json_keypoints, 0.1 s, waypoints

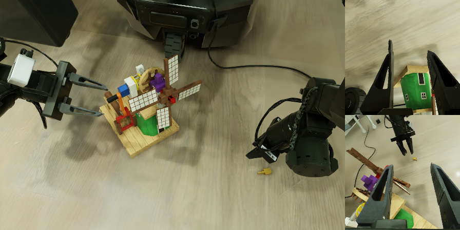R 272 -43 281, -4 100 -8, 92 0 -40, 44. L 196 287 98, -6 -37 -93, 93 -36 8, 37. Camera 516 163 642, -56 -14 -82, -25 97 0
{"right": {"points": [276.7, -162.7, 290.8, 242.1, -43.4, 293.6, 301.2, -43.1, 267.7]}, "left": {"points": [202.8, 330.4, 209.8, 222.3, 276.3, 100.7, 169.1, 296.9, 95.9]}}

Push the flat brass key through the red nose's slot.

{"right": {"points": [276.7, -162.6, 290.4, 241.8, -43.3, 294.0, 301.4, -43.0, 267.2]}, "left": {"points": [197.1, 338.8, 203.2, 225.5, 306.3, 87.6, 167.8, 312.0, 86.4]}}
